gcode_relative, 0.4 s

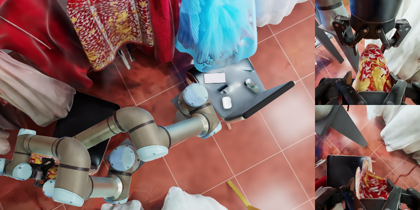R 106 498 878, 4 -12 -99, -53 84 -12, 74. L 170 542 890, -52 -40 -75, -53 84 -8, 83. Camera -143 136 2888, 12 -11 -99, -66 -76 0

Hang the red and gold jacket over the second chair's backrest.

T1 G91 G1 X19.6 Y17.7 Z55.5 A5.5 B-5.1 C0.1 S34.5
T2 G91 G1 X17.0 Y16.2 Z65.4 A5.4 B-5.1 C-0.2 S43.4
